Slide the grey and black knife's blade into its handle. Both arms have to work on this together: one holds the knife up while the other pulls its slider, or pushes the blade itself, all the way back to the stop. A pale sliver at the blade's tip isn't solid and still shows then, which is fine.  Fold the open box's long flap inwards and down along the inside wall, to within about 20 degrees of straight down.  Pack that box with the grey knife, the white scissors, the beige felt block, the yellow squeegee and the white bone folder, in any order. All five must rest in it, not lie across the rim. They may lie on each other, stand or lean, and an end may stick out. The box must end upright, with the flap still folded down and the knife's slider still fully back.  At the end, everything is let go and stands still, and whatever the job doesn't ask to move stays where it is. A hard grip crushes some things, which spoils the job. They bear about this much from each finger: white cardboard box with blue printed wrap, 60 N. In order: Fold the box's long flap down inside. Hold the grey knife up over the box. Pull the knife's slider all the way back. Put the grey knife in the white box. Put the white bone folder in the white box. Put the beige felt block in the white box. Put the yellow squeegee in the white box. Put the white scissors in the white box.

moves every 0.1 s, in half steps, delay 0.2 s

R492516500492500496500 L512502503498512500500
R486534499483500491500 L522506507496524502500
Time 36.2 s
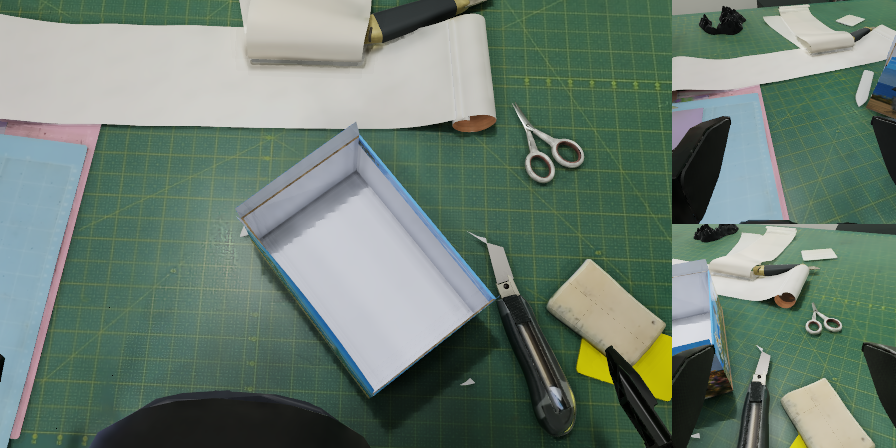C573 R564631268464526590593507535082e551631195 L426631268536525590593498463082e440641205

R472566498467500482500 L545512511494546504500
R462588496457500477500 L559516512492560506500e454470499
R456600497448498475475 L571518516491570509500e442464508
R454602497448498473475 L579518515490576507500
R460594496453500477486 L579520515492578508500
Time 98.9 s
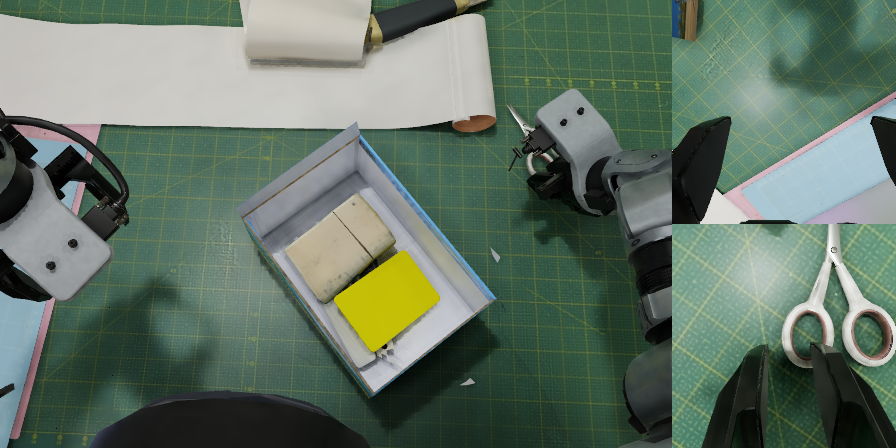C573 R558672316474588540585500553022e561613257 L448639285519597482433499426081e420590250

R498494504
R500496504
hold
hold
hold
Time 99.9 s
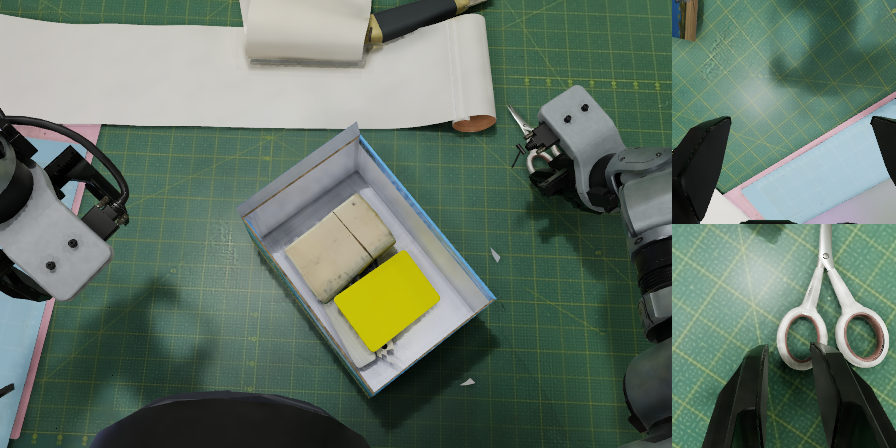C573 R558671317474587541585500553022e561613257 L448639285519597482433499426081e420590250

R488506501500488500500
R490506501500488498500
R498510498500492496500
R502512498
R504516498
R504518496
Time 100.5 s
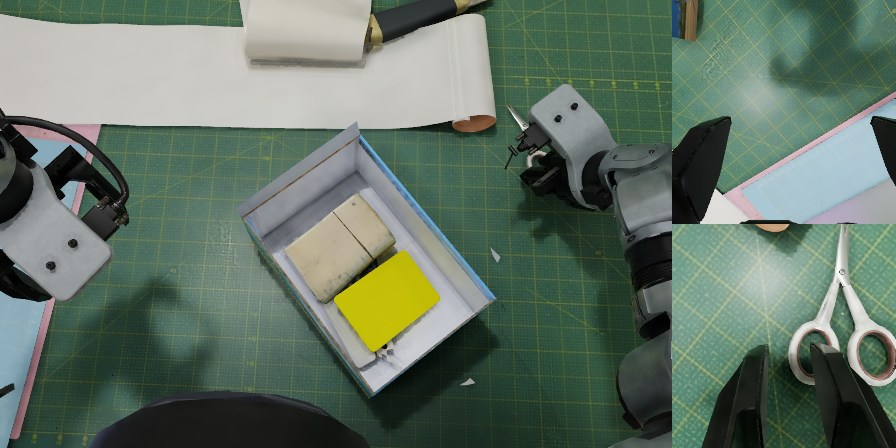C573 R555671318470586541581501558022e560613257 L448639285519597482433499426081e420590250

R506516494
R506516494
R506518494
R506520494
R506518494
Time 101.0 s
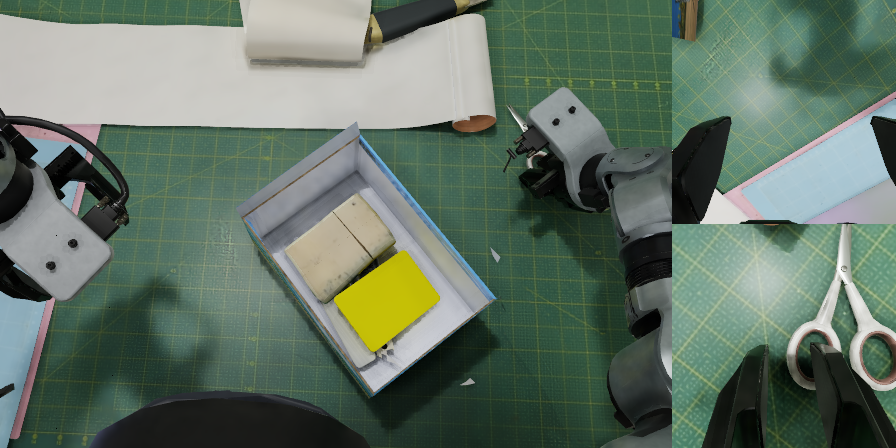C573 R555673318470586541581500558022e558614258 L448639285519597482433499426081e420590250

R506520492
R503520490494500498500
R500500500500500500500
R500500500
hold
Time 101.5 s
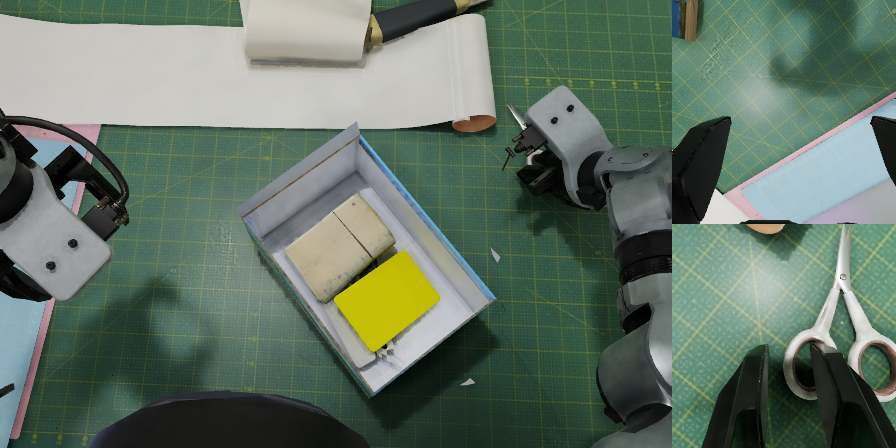C573 R556673319470585543581500558022e557615259 L448639285519597482433499426081e420590250

hold
hold
hold
R502492498
R502482498
R502478496
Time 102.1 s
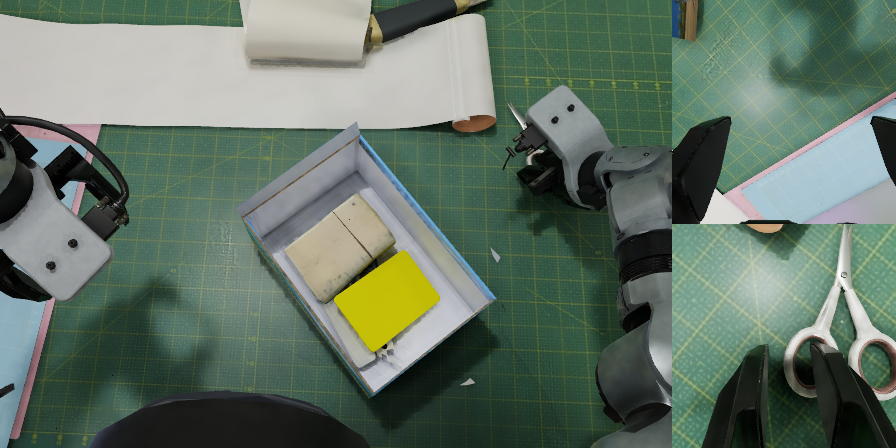C573 R556673319470585542581500558022e558614259 L448639285519597482433499426081e420590250

R500480494496502500500
R502492492
R503504490494504498500
R502506494
R502504496
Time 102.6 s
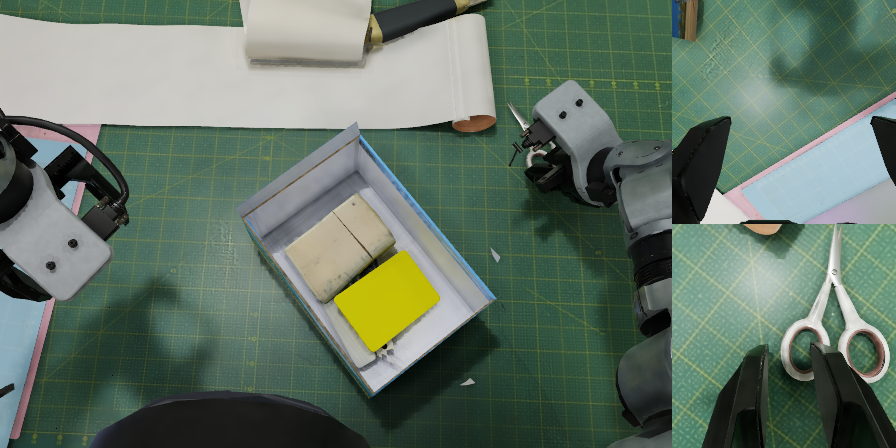C573 R557670318471587541582500558022e560613258 L448639285519597482433499426081e420590250

hold
hold
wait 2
R496506498
R494512498
R496512498
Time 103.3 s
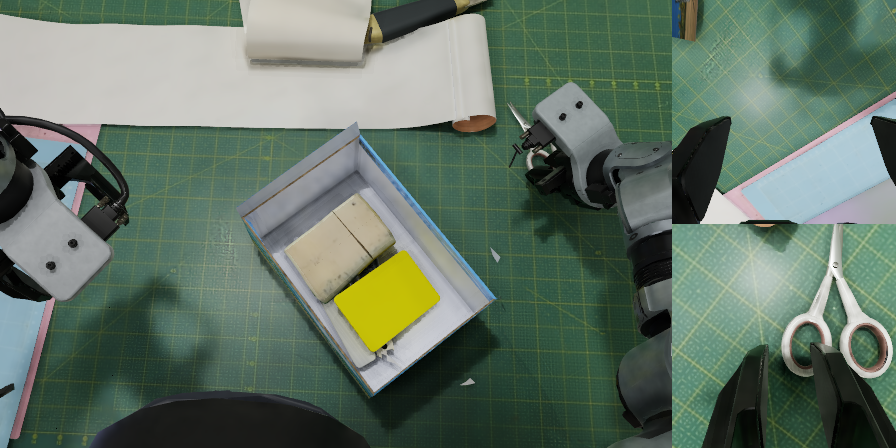C573 R557671317472587540582500557022e560613258 L448639285519597482433499426081e420590250

R498512498
R504510498
R504512498
R506512498
R506514498
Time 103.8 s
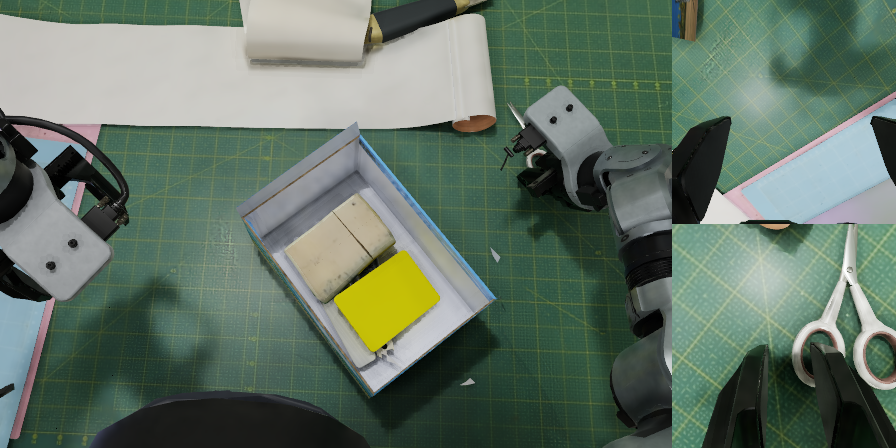C573 R555672317471587540582501557022e559614258 L448639285519597482433499426081e420590250

R506514498
R506514498
R506516496
R500500500500500500500
R500500500
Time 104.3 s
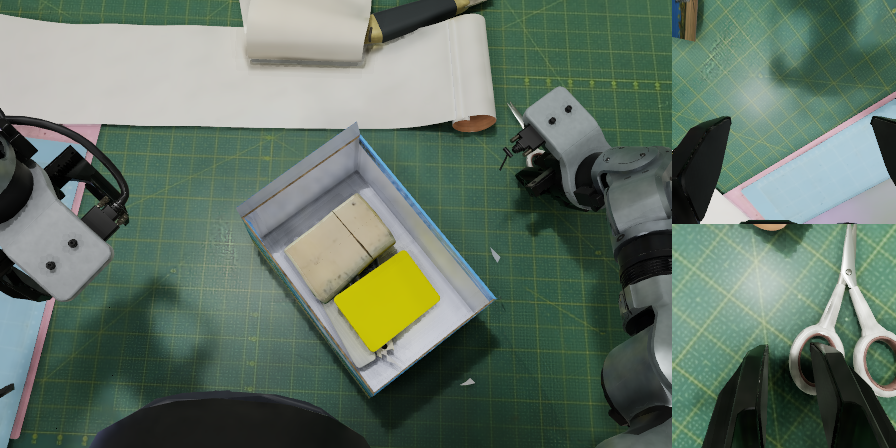C573 R555673319471586542582500557022e558615259 L448639285519597482433499426081e420590250

hold
hold
hold
hold
R502490498
